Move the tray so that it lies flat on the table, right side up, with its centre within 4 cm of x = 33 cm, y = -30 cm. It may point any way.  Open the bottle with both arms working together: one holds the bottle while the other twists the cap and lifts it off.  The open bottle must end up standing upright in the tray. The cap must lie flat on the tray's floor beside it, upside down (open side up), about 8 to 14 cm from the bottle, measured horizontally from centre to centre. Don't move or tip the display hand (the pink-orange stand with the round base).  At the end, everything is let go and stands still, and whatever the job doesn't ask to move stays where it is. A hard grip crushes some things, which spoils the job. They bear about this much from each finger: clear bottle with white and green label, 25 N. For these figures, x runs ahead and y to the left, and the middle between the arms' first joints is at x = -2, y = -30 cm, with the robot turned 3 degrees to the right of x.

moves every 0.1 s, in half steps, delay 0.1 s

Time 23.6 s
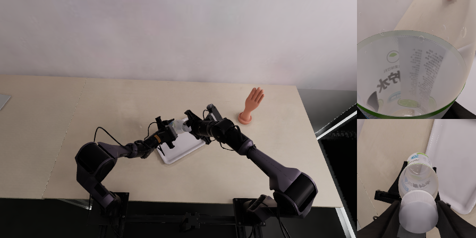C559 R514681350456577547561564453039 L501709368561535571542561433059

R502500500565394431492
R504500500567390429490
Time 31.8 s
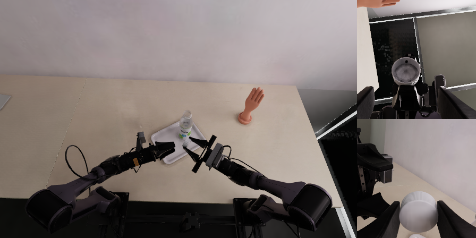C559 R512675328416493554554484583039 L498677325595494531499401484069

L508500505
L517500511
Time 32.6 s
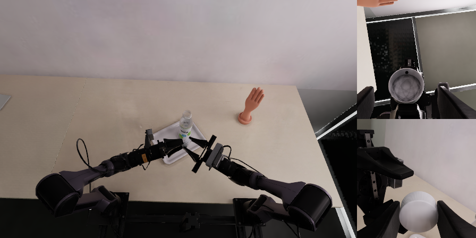C559 R512675328416493554554484583039 L507677328595493530498401484069

L521502510
L515502507
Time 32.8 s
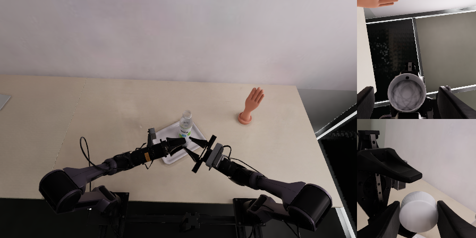C559 R512675328416493554554484583039 L509677329595493530498401484069

L508502505
L508502505
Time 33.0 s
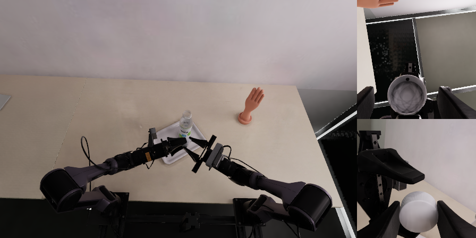C559 R512675328416493554554484583039 L510677329595493531498401484069

L508502505500500504492
L508500505500500504492
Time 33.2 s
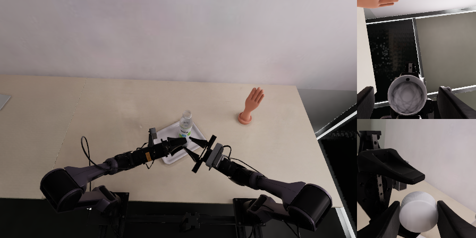C559 R512675328416493554554484583039 L510677329595493531498401484068

L506500504500502502484
L504502502498502502484
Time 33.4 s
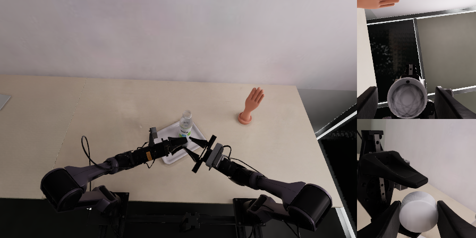C559 R512675328416493554554484583039 L510677330595494531499401484059

L502502500498502500484
L502502498500502500484
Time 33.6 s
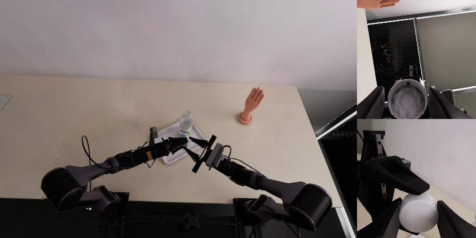C559 R512675328416493554554484583039 L511677330595494531499401484046

L500500500500500500484
L500500498500500500484
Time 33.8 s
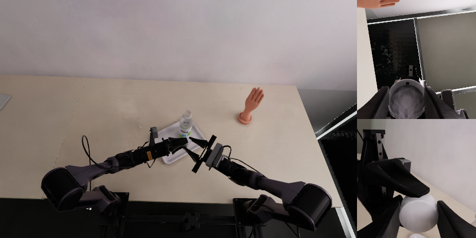C559 R512675328416493554554484583039 L511677330595494531499401484039

L500500498500500500492
R500498498500500500522 L500500500500500500492
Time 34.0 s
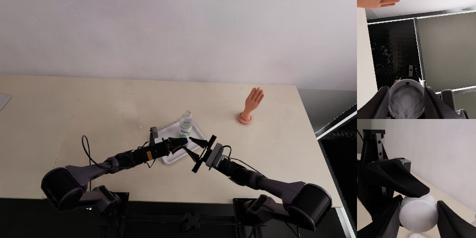C559 R512675328416493554554484583039 L511677330595494531499401484039

R500498498500500500522 L500500500500500500492
R500498498500500500514
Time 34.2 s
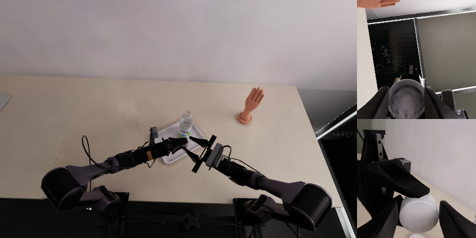C559 R512675328416493554554484583052 L511677330595494531499401484039

hold
hold
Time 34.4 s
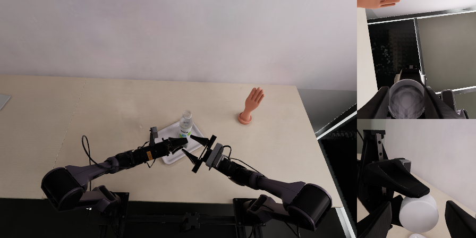C559 R512675328416493554554484583059 L511677330595494531499401484039

hold
hold
R510500495
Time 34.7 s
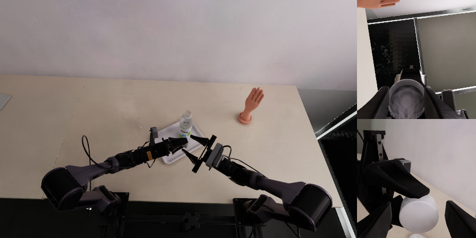C559 R512675328416493554554484583059 L511677330595494531499401484039

R517502489
R541502485500504502500
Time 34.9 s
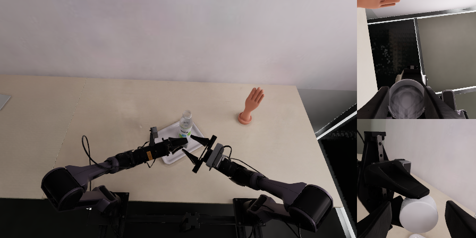C559 R512675328416493554554483582059 L511677330595494531499401484039

R559500483502508502500
R578484502506520506500 L496512506507496508490
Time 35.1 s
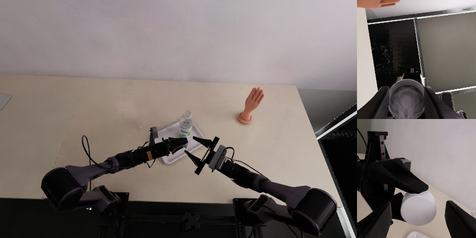C559 R516675326417493555555483582059 L511677330595494531499401484039

R588472517509528509500 L493524513513490515490
R593464535511534511500 L482554527529480534490
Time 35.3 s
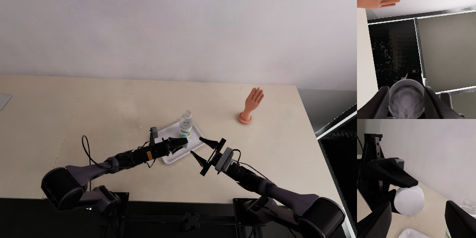C559 R522674326420490559560482578059 L511677330595495531501402482039

R594462543511538511500 L473578540542472549490
R573470536509532509500 L464598551549470562490
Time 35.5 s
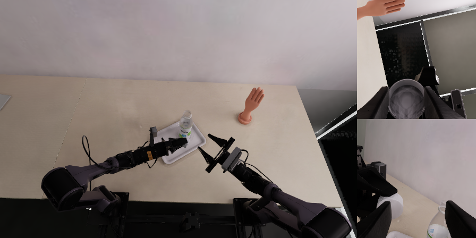C559 R530670329427485566568481571059 L510681333594501535511404474039

R554478528507524508500 L460608555550472572490
R534488519502516504500 L458614555546478579490
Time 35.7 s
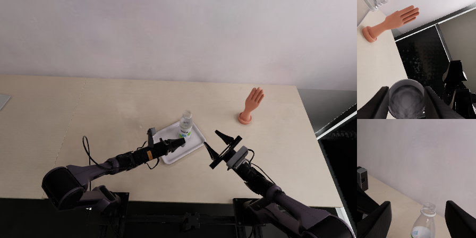C559 R535668331432482571574481565059 L507688337589511544529412462039

R519494511502510502500 L456616554545484585490
R510498505 L456618554539490587490
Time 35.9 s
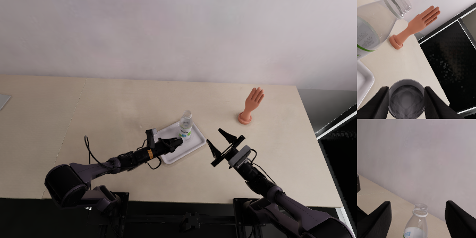C559 R538667333435480574576481562059 L504696341583523551549427453039

R508500505 L456614554535496590490
R506502504 L458610555529504588490
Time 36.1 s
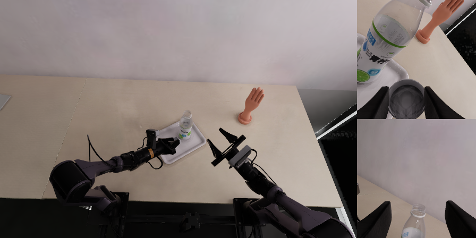C559 R538666333436480574577481561059 L500706345574537556566447447039

R506502504 L460606555523510586490
R504500504 L464602547516512573490
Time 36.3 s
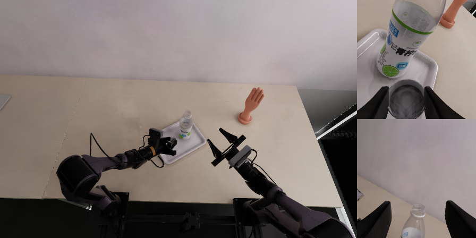C559 R538667333436480574577481561059 L497715350564550558576470442039

R504500502 L467598539509512560490
L478584526505506536490
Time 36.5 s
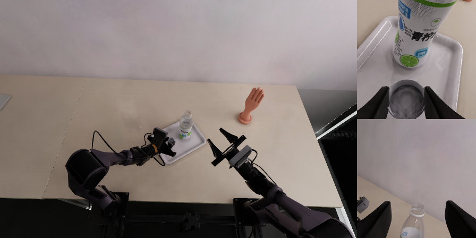C559 R538667333437480575577481561059 L495724353556560557577489437039

L485570515501502518490
L493548511502498506490
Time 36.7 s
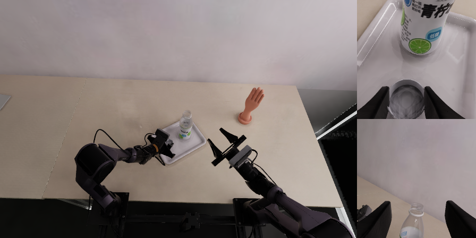C559 R539667333437480575578481560059 L493731354550566555575497434039

L495530510
L494520506
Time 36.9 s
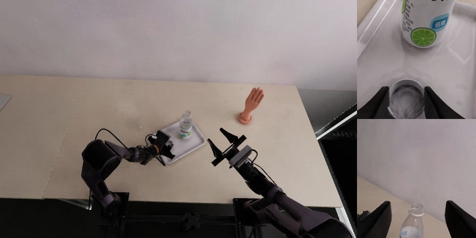C559 R539667333437480575578481560059 L493735355550567555575498434039

L492516503
L490516499
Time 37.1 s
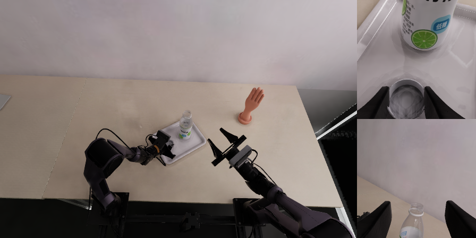C559 R539667333437480575578481560059 L494736356551565557575499434039

L488516497
L488516495496496502490
